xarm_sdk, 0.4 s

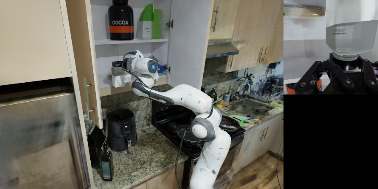R 611 276 831, 96 25 -10, -26 97 0, 56. Camera -436 609 1047, 83 -41 -38, -45 -89 0
arm.set_servo_cartesian([611.5, 275.6, 831.5, 178.3, 84.3, -166.9])
arm.set_gripper_position(541)

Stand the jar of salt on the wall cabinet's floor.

arm.set_servo_cartesian([693.8, 284.4, 834.3, 179.6, 84.8, -164.8])
arm.set_gripper_position(156)
